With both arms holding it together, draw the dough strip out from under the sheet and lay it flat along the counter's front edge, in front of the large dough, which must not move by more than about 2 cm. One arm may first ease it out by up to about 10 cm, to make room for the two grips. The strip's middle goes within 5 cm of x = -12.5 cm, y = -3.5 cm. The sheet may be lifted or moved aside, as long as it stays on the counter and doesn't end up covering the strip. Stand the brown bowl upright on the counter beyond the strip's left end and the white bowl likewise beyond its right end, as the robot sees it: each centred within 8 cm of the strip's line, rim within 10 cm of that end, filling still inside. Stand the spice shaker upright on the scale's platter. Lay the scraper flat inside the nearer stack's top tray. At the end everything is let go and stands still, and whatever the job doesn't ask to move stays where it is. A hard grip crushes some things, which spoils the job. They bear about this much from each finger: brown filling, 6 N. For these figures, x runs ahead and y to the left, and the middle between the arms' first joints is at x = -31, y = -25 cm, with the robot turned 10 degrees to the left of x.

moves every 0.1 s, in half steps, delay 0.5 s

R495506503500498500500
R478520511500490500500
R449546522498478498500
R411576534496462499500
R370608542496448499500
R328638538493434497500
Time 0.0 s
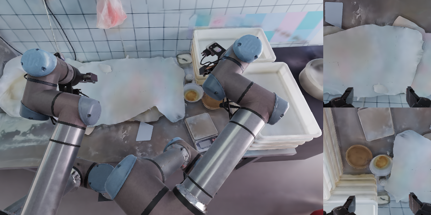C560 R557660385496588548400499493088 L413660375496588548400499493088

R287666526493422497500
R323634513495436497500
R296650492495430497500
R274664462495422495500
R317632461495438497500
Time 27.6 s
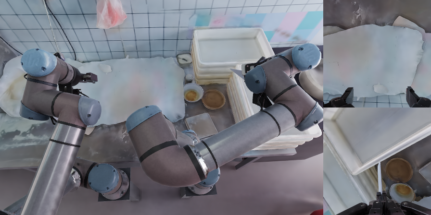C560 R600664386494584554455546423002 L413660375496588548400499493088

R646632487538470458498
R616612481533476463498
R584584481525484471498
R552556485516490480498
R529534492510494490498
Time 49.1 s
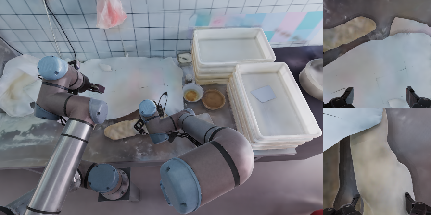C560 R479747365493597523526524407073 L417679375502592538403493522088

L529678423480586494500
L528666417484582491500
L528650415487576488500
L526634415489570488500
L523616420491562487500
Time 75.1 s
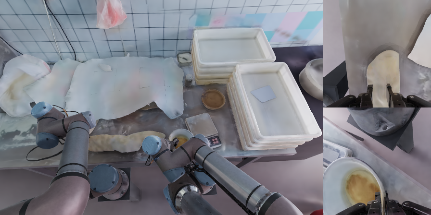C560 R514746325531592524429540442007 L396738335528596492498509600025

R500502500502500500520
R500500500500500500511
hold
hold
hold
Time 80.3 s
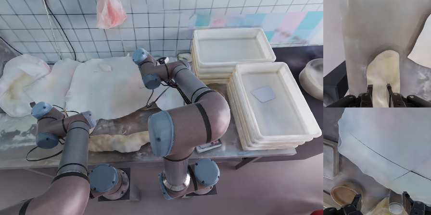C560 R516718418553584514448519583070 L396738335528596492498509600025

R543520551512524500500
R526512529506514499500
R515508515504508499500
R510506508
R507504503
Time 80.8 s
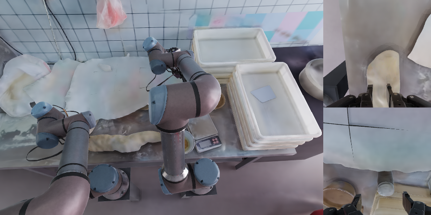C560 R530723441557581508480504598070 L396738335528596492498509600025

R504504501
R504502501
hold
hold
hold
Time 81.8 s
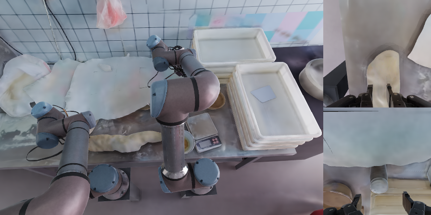C560 R534725446559581507489500599070 L396738335528596492498509600025

R516538499
R518540498
R520542498
R520542498
R520542498
R520542498
R520542498
R522542500
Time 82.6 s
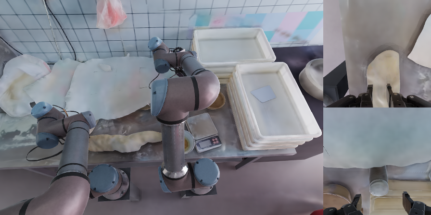C560 R536729446559581507489500599070 L396738335528596492498509600025

R522542500
R524540499
R525540501
R525540501
R525540501
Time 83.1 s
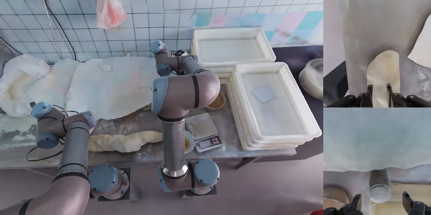C560 R539735446559581507489500599070 L396738335528596492498509600025

R525540501
R525538501
R520530500
R514522499498500500460
R508514498498500500460
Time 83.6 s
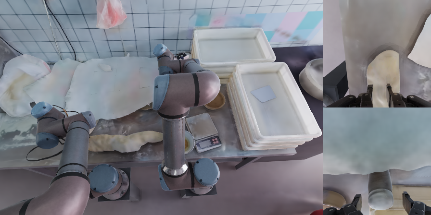C560 R542740447559581507489500599070 L396738335528596492498509600025

R504508497498500500460
R502506498
R500504498500500500460
R500504498500500500460
R500504498500500500460
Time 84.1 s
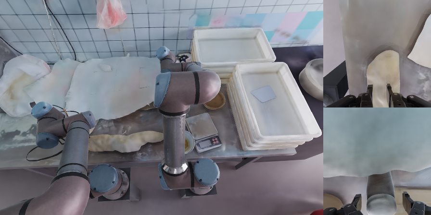C560 R546745447559581507489500599070 L396738335528596492498509600025

R500504498500500500460
R499504496
R499504496
R499502496
R499502496
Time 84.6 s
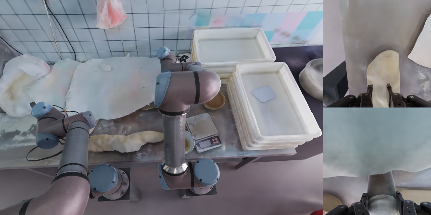C560 R546745447559581507489500599049 L396738335528596492498509600025

R497498495
R496492493
R494484489
R491474485
R491466485
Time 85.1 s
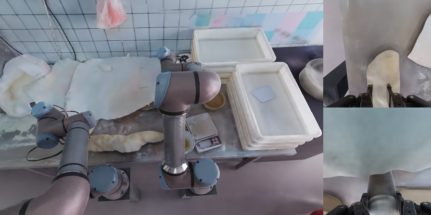C560 R546745447559581507489500599049 L396738335528596492498509600025

R489458486
R489458484
R489458484
R489456484
R489456484
R491466487
R492474491
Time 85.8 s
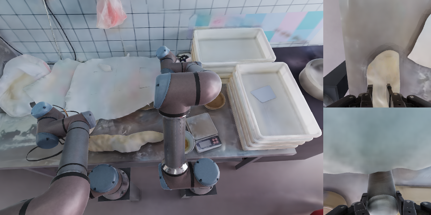C560 R546743445559581506489501599049 L396738335528596492498509600025

R495482495
R495488497
R496492499
R496492499
R498494500
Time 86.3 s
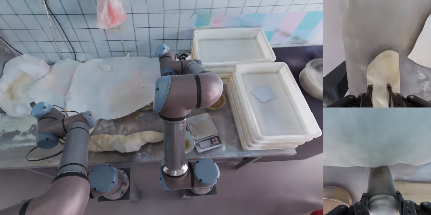C560 R544737443559581506489501599049 L396738335528596492498509600025

R498496500
hold
hold
hold
hold
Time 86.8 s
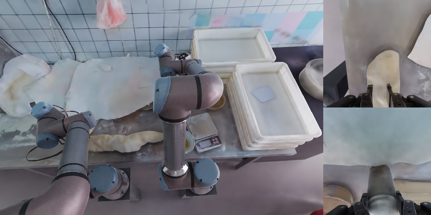C560 R544736442559581506489500599048 L396738335528596492498509600025

R504494489
R514480456
R528462407500502500490
R545444348
R558436291500506500490
R564442240500506500490
R549458286500506500490
R547474264500506500490
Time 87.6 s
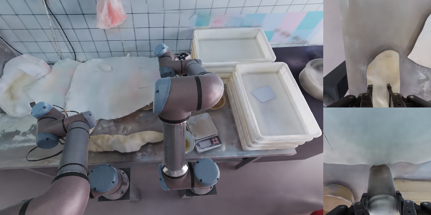C560 R544735440559581507489500599048 L396738335528596492498509600025

R542494251500506500490
R534502302
R531518288500506502490
R524532295
R520538306500506502490
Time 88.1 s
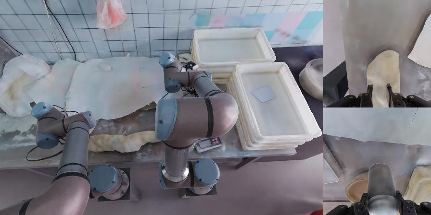C560 R552726411559581505491500600048 L396738335528596492498509600025

R515538342
R509530392
R505520436
R502512467
R501506484
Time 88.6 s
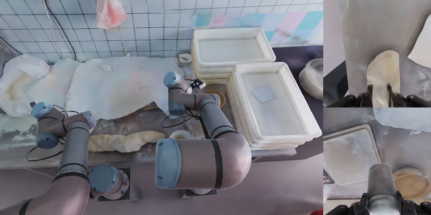C560 R557726379559581504494500600048 L396738335528596492498509600025

R501504494
R502502498
R500502500
hold
hold
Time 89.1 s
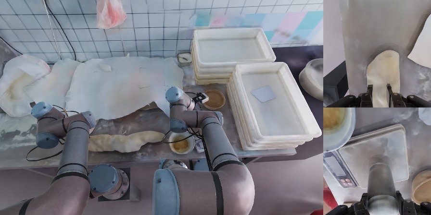C560 R558730363559581503495500600048 L396738335528596492498509600025

R500508500
R500516500
R500524500
R500530500
R500528500
R500526500
R500518500498500498526
R500512500498500498526
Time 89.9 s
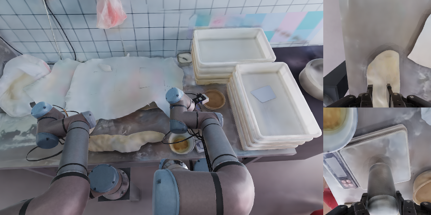C560 R558731362558581503495500600048 L396738335528596492498509600025

R500506500498500498526
R500502500500500500526
R500502500500500500525
R500500500500500500508
hold
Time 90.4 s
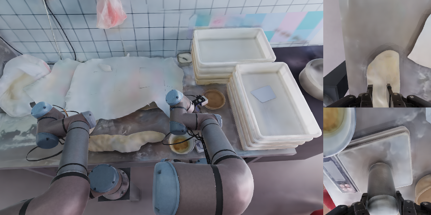C560 R558735362558581503495500600048 L396738335528596492498509600025

hold
hold
hold
hold
hold
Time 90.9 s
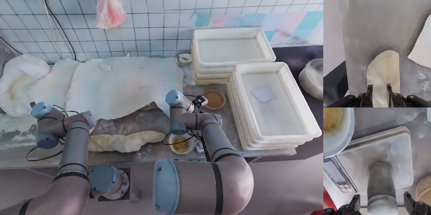C560 R558735362559581502496500600074 L396738335528596492498509600025

hold
R494488501
R490478500
R484468501
R482462502
R480458500
R478456500
R478456500
R478454500
R484466501
R488476502
R494484501
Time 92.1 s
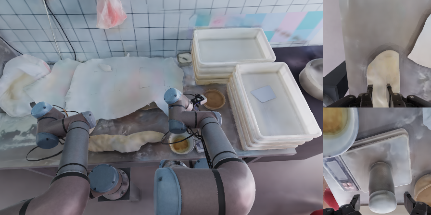C560 R556731362559581502496501600074 L396738335528596492498509600025

R496492503
R498494502
R500496502
hold
hold
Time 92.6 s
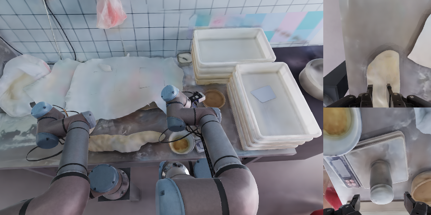C560 R553726362559581502496501600074 L396738335528596492498509600025

hold
hold
hold
R504494501502506502500
R517478505510522508500
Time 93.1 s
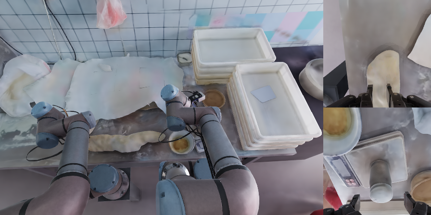C560 R553725362559581502496500600074 L396738335528596492498509600025

R538454507521544514500
R560422506535572524500
R580390500547598529500
R596360489558618533500
R601338474564634534500
R598324458568640533500
R587322446566638532500
R569332439563628528500
R549356441553610522500
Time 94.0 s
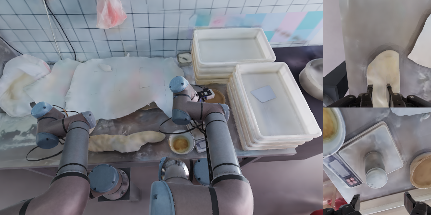C560 R560717363552586498522488597074 L396738335528596492498509600025

R531390451540584516500
R516428466527556511500
R508458480515532505500
R502478489509516502500
R501490496504508501500
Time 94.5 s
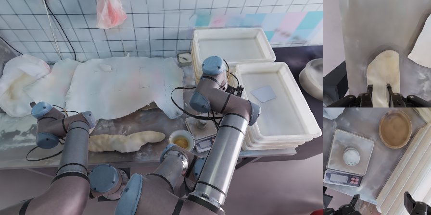C560 R574691357535594499581471552074 L396738335528596492498509600025

R500496498
hold
hold
hold
hold
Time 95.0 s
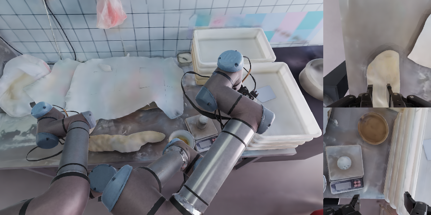C560 R577680352530595503593470522074 L396738335528596492498509600025

L503500505500502500500
L511500516502508502500
L529500535503516504500
L550498557505528505500
L575498577505538505500
L600498594507548507500
L629496605509556506500
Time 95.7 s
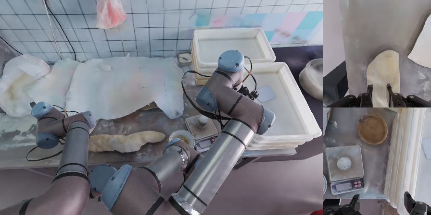C560 R577680352529596503593471520074 L396738335528596492498509600025

L656494607510564508500
L682494602512570508500
L704492592513572505500
L721492576515574505500
L730492558515574503500
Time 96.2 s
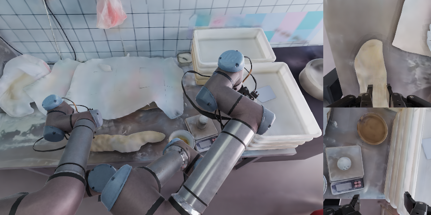C560 R577680352529596503593471520074 L405738344524597490513506599025

L732492537515572501500
L726492516515566501500
L710492499512560500500
L685492487510552500500
L651494482508544498500
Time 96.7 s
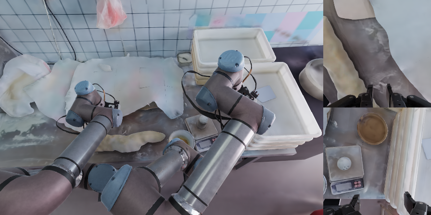C560 R577680352530595503593470521074 L432737358517598489547502588025

L611494482506532499500
L573496485504520499500
L541498492504512499500
L522498496502506500500
L510500498
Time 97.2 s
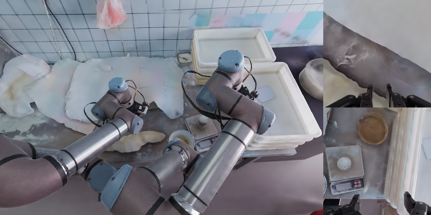C560 R577680352530595503593470521074 L464736361513599491574497568025

L506500499
hold
hold
L512498510502502498500
L546494536505506495500
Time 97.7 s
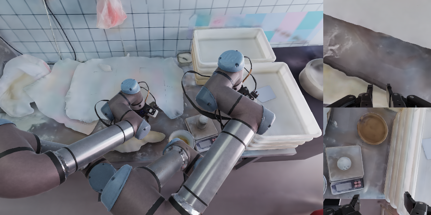C560 R577680352530595503593471521074 L475735359513599491581495559025

L598488574512512487500
L662482615518518480500
L724484649525524473500
L692488623520520478500
L727498636523524473500
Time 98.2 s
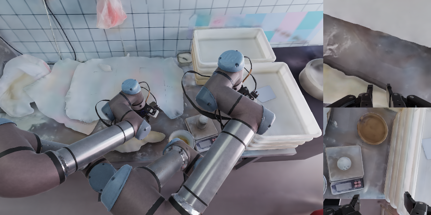C560 R577680352530595503593471521074 L476735359513599492581494558025

L756510638527528470500
L708512609522524475500
L735524612525526473500
L741534605525526473500
L691530580520522478500
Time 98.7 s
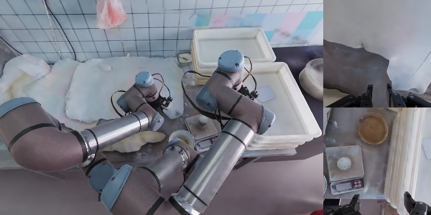C560 R577680352530595503593471521074 L499733375522598499585481550025

L692538574520522478500
L671540560518520480500
L640536547515516483500
L600526533512510487500
L561518518507506493500
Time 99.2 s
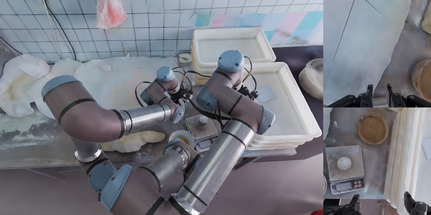C560 R577680352530595503593471521074 L533735393536593507586464535025

L533510510503504495500
L515506505
L507502503
hold
hold
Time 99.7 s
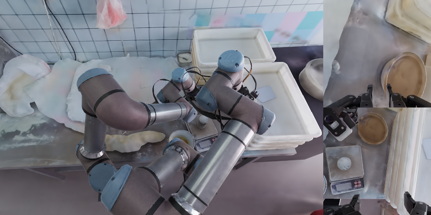C560 R577680352530596503593471521074 L557740402545588512585453524025

hold
hold
hold
hold
L504508499
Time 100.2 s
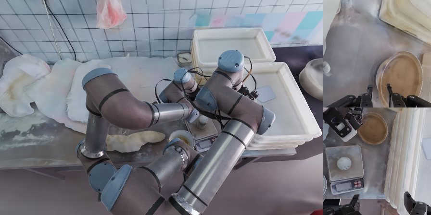C560 R577680352530596503593471521074 L560741402547587512585452522025

L510516500
L516524499
L520530500
L522532500
L523534502
L523534502
L521536502
L519530502
L515526503
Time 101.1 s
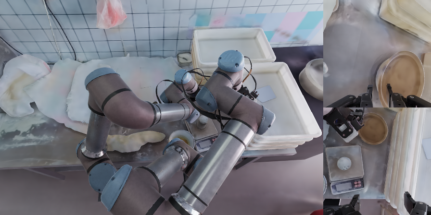C560 R577680352530596503593471521074 L561744403547588512585452522025

L511518502500500500475
L508510500500500500475
L506506499500500500475
L504502499
L502502500500500500483
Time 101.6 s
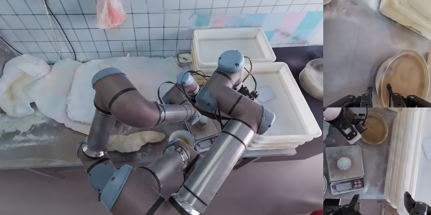C560 R577680352530596503593471521074 L564749403547588512585452522025

L502502498500500500494
L502502500500500500494
L502502498500500500495
hold
hold
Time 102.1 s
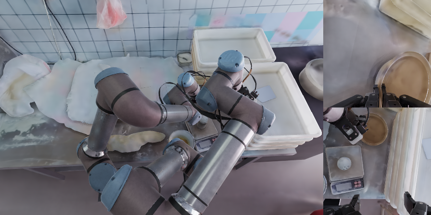C560 R577680352530596503593471521074 L565750403547587512585452522006

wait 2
L498496500
L498490500
L498478500
L498466500
L498454500
L500444502
L500442502
L500442502
L500454502
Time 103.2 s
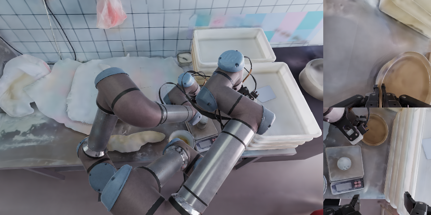C560 R577680352530596503593471521074 L565750403547588512585452522006

L500466502
L500476502
L502484502
L502488502
L500492502
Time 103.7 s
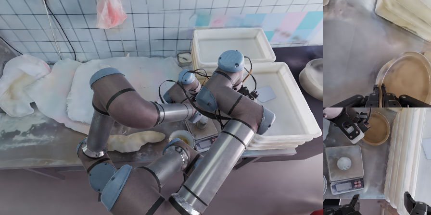C560 R577680352530596503593471521074 L565744403546588511585452522006

hold
hold
hold
L500504500
L500504500
